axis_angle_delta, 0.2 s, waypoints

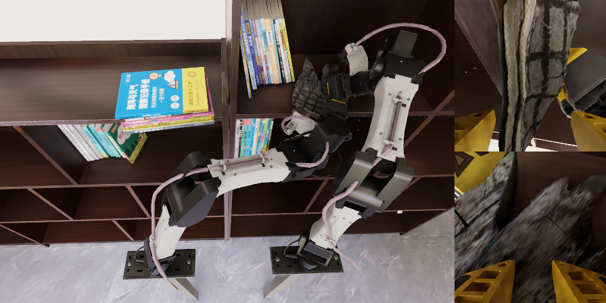R 411 -316 30, 69 25 -68, 33 -94 -2, 31. L 313 -282 7, 86 -48 -16, 15 -5 99, 63. Camera -166 19 549, 56 -1 -83, -3 -100 0

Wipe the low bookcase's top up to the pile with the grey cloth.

right position: 0.0 0.0 0.0; rotation: 0.21 0.36 -0.91 0.5; gripper: 3.0
left position: -0.1 0.0 0.4; rotation: -0.30 -0.38 -0.88 0.5; gripper: 5.8
